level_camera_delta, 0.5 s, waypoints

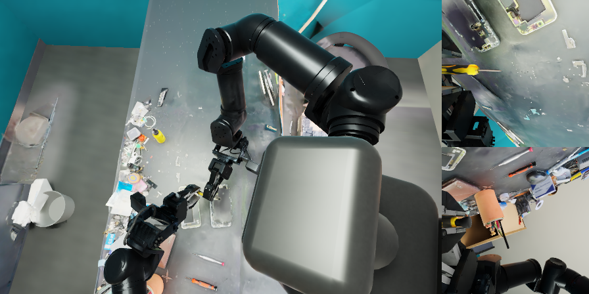R -42 738 56, -43 5 -90, -32 -94 10, 13. L -87 737 62, 52 67 53, 12 -67 73, 34. Camera 897, 0 96 29, 100 0 0

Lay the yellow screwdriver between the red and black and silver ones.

R500500501500500500487 L505509503500499500466
